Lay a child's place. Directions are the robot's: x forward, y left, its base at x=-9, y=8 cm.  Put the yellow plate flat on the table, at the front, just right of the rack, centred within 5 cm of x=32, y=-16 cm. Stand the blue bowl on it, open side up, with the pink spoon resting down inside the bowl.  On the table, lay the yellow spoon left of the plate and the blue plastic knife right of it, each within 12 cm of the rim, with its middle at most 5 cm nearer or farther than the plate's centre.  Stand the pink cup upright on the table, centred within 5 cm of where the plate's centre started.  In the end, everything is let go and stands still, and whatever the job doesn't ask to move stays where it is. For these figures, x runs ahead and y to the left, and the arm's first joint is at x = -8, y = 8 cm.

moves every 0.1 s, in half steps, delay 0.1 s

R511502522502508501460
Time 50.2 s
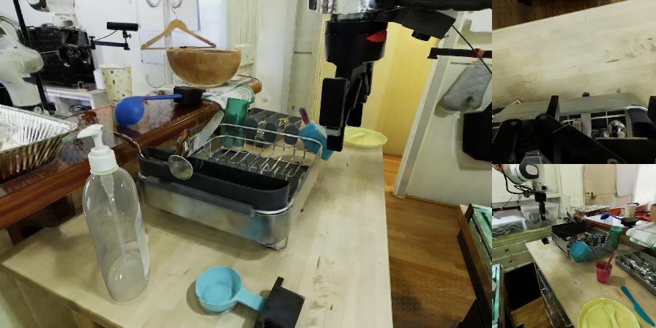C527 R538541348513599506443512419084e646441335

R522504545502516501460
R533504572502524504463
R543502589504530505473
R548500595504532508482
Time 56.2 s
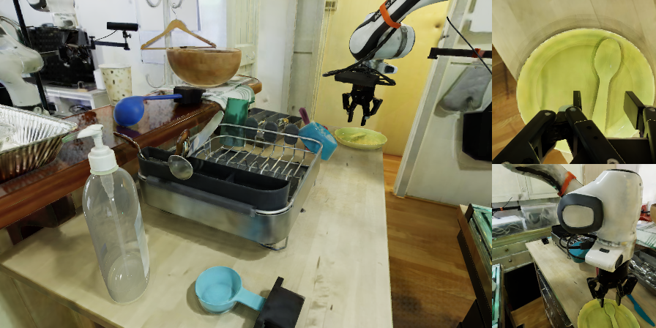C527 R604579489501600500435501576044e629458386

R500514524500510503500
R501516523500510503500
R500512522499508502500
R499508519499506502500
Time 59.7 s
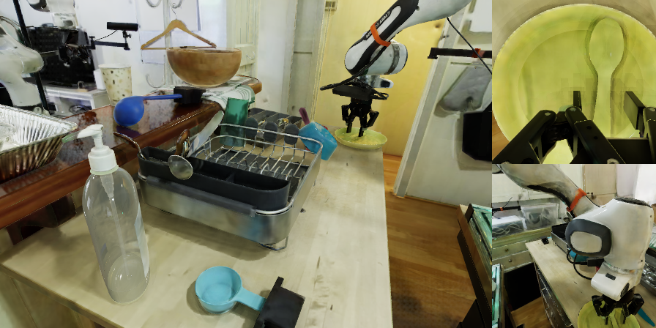C527 R607591494501600498441502581044e627466394

R497520508503496502500
R497520508503496502500
R497520505503496502500
R497522505503494502500
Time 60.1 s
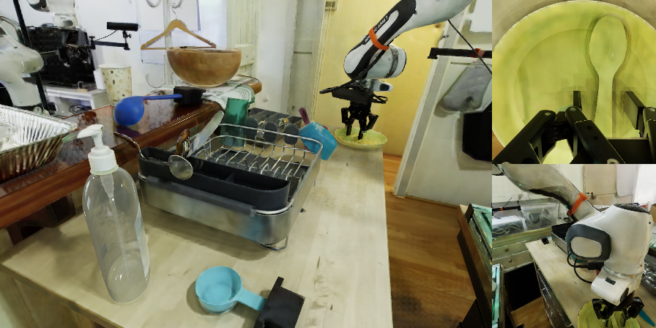C527 R607594495501600499442502581044e626467395

R497518505503494502500
R495518504503494502500
R495522504
R496524502
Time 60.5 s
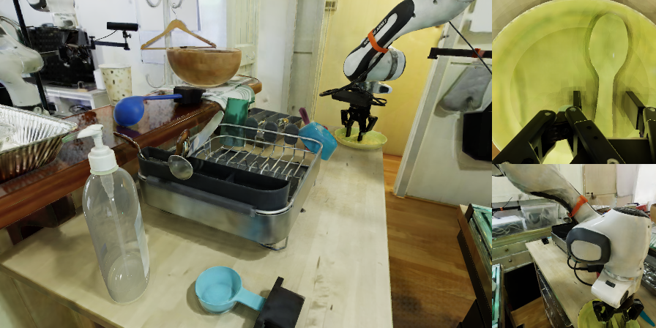C527 R607596495501600499441501581044e626468396

R500500500500500500500
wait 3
R500496500500500500460
R500494500500500500460
R501494498500500500460
R501498496500500500469
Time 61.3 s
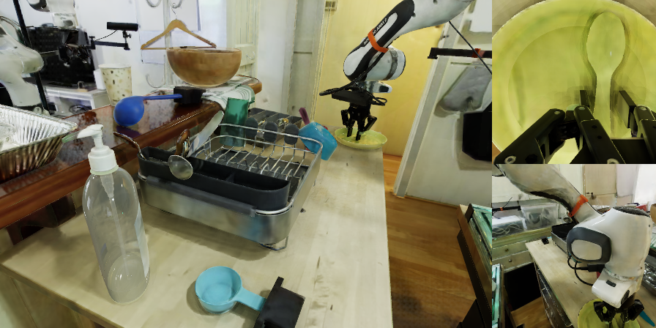C527 R607595496501600500441501581026e626468396

R502498494498500499479
R500500493498500499485
R500500493498500499485
R500500493498500499485
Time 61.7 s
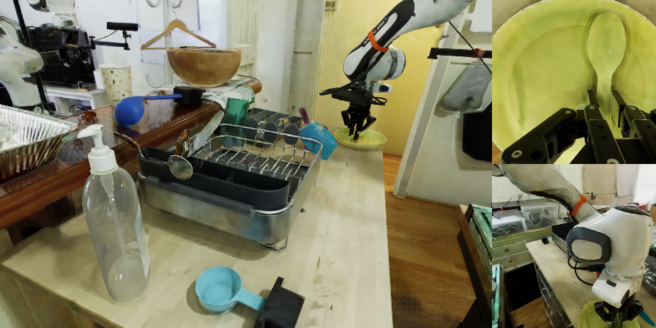C527 R607595496501600499442501581016e626467396

R500498493
R500498493
R500500493
R500500493
R500498493
R500498493
R500498493
R500498493
R500500493
R500498493
R500500493
R502498494
R501498496
R501498496
R501500496
R501498496
R501498496
R501498496
R501498496
R501482496
R501464496
R498436486500490500490
R494410477502480501490
R491420460502464501490
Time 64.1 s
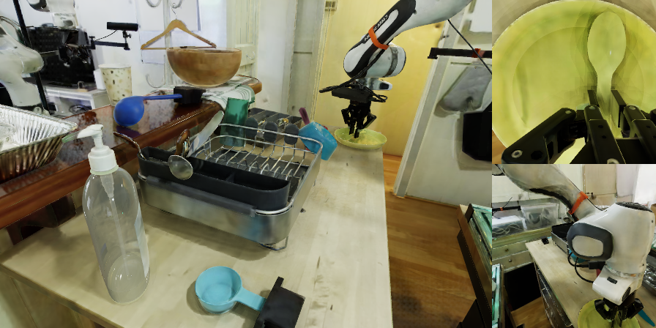C527 R607592495501600498441502580016e626466395

R490442442502452501490
R490470427500446500490
R489490422500444500490
R488496423502442501490
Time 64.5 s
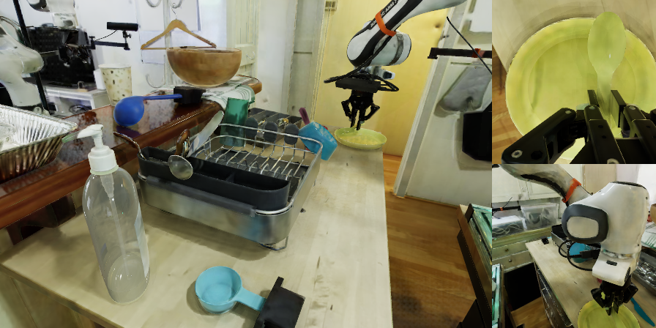C527 R604584490501600498426502567016e629461389

R487498428503442502490
R488496430506440502490
R489494432506440502490
R489492432508440503490
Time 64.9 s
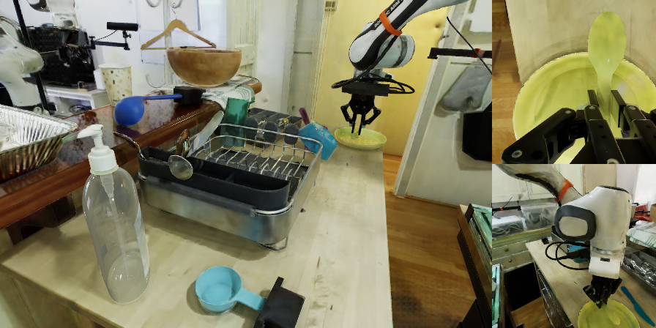C527 R602585480502600496410503544015e630457385

R489492432507440505490
R489492432507442505490
R491492433505442503490
R491492433508442503490
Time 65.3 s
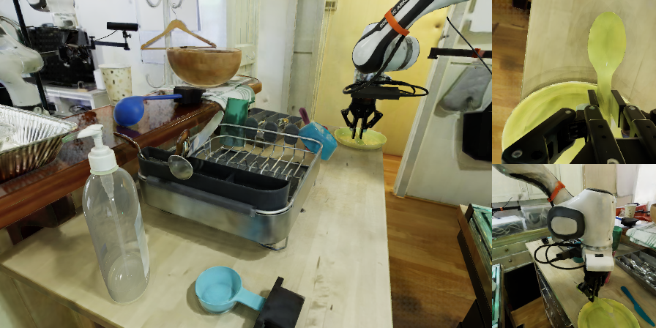C527 R599586471502600496402502518015e631454381

R491492435508440503490
R491492435507440505490
R491492435507440505490
R493490437507442505490
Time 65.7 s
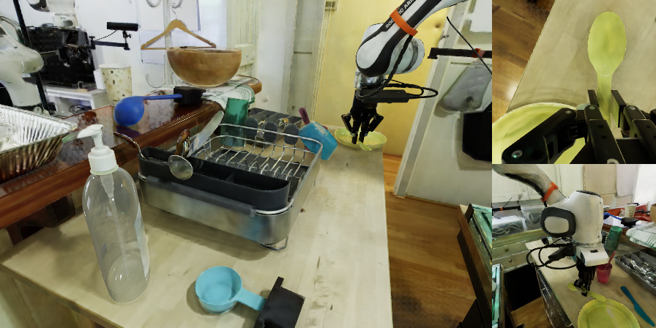C527 R597587462502600496400501491015e632451376

R493490437508442503490
R493490437508440503490
R492492438508440503490
R492492438507440505490
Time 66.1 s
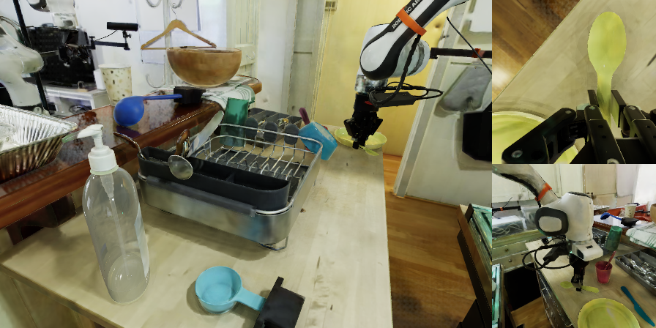C527 R594588453502600496407500464015e634449372

R492492438507442505490
R491492440508442506490
R491492440508442506490
R489492436508440506490
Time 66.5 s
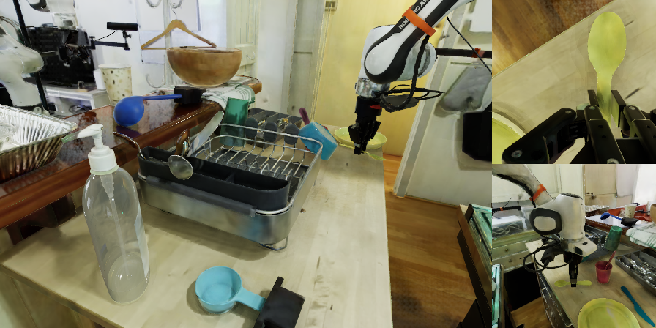C527 R592588445502600496420499440015e635447368

R485492434508440506490
R478492424508442506490
R471492416508442506490
R465492410508450506490
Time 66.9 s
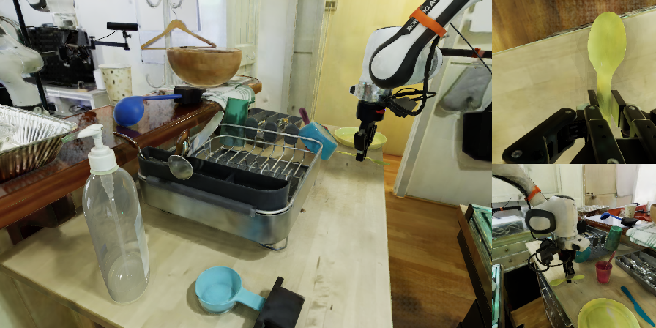C527 R589589435502600496440498420015e635446364

R459492408508460506490
R458492410508468506490
R456492413508478506490
R457492421508484506490
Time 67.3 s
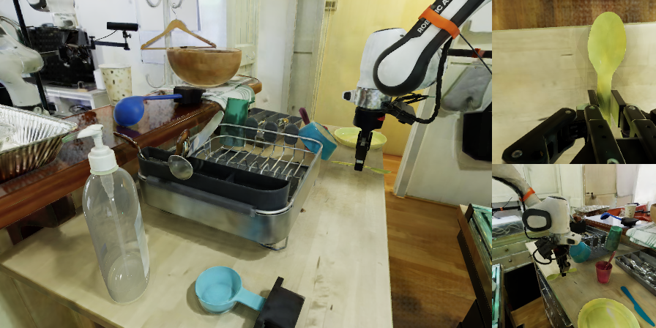C527 R582590420502600497457498410015e635444358

R460492431508492506490
R469490447508496506490
R474498460508500506490
R478504472505500506490
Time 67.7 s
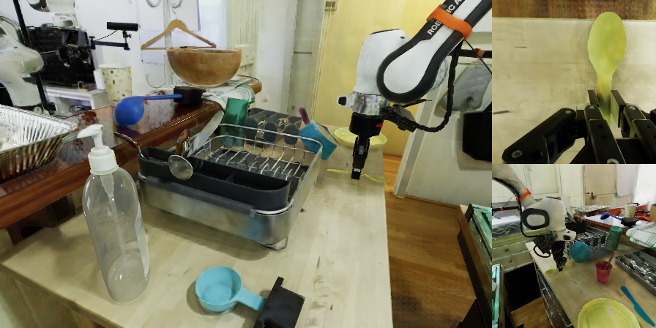C527 R577591411503600497460498408015e635444355

R480508479505500506490
R481510485505500506490
R480512486505500506490
R482512487505500506490
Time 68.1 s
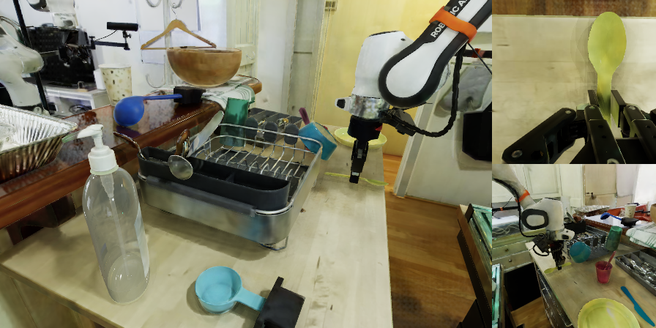C527 R575592408502600498460499408015e634444355

R483514493507500505490
R485516497505500503490
R486518500505498503490
R487514501505498503490
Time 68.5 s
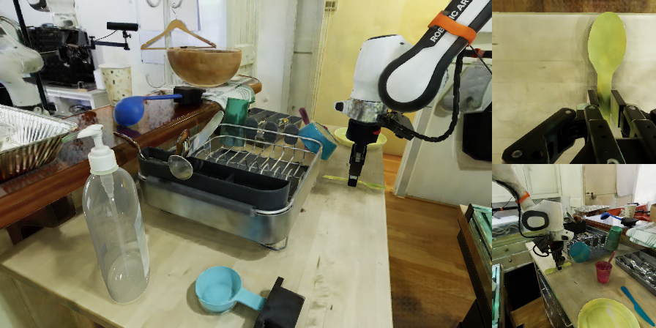C527 R573594407502600498459499409015e633444356

R486510502505498506490
R486504502505498506490
R486502502505498506490
R489500502505498503490
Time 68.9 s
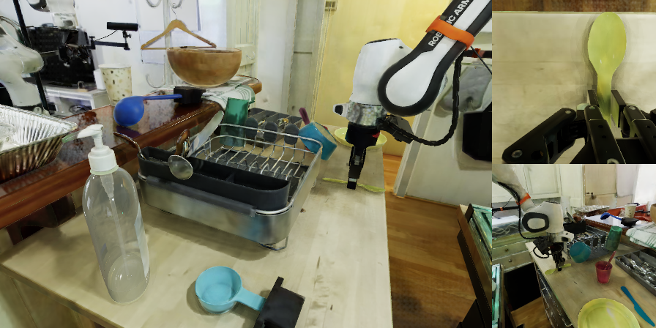C527 R573595407502600498459499409015e632444357

R489500502505498503490
R489500502505498503490
R489500502505498503490
R489500502505498503490
R489500502505498503490
R489500502505498503490
R489500502505498503490
R491500503504498505490
R494500501
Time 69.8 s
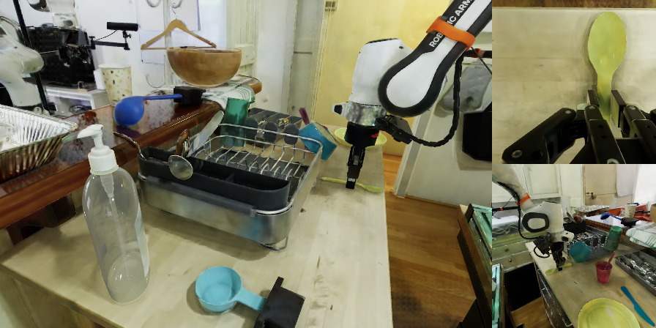C527 R572595407501600499460500408015e632444357

hold
hold
hold
hold
hold
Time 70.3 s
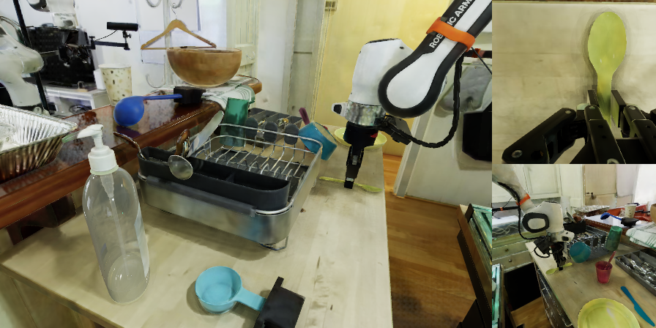C527 R571595407500600500460500408015e632445357

hold
hold
R501498498500500500514
R500496500500500500513
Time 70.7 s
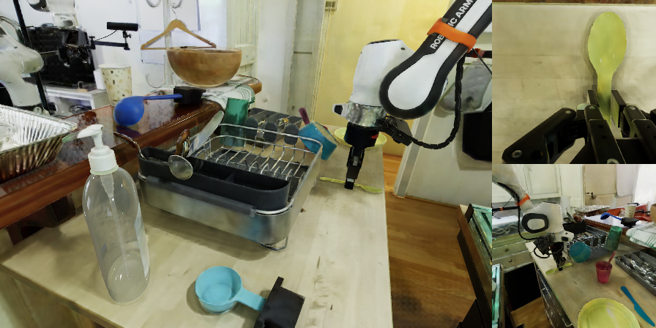C527 R572595407500600500460500408015e632445357

R504482498500500500513
R507466497
R518432505501498498500
R531400512504498498500
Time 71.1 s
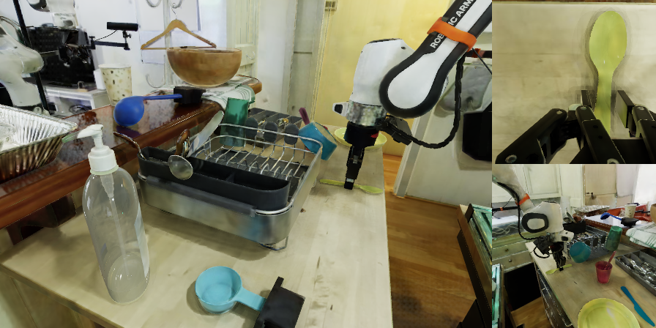C527 R571594407499600500460500408028e633444356

R545408536508496496500
R555428561512494496500
R563456573513494495500
R569478582514494490500
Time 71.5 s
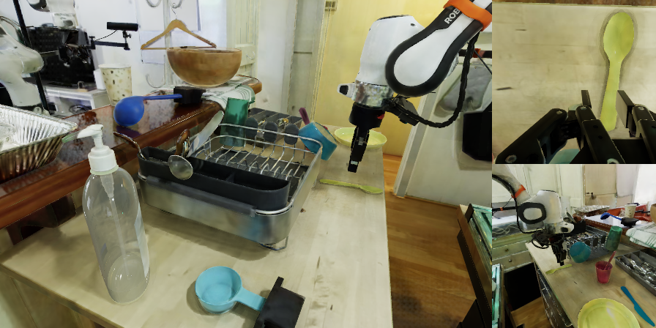C527 R574583413499600505462504408028e639442349

R566490587514494490500
R559494590514492490500
R553494595515492493500
R549498600515492493500
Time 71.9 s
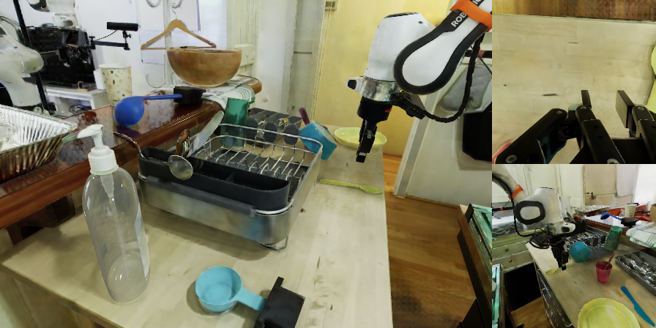C527 R583582424502599512464512407028e641442349

R547500601515492493500
R546504603516492491500
R546504605516492491500
R544504604515494493500
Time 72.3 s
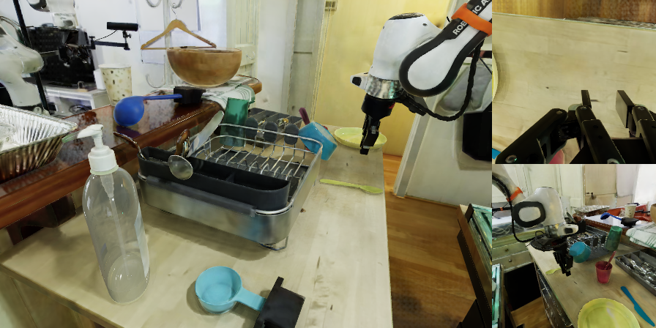C527 R590581436504598520469520407028e641442353

R545504607515496493500
R543506603515498493500
R540506596515498493500
R529506574511500495500
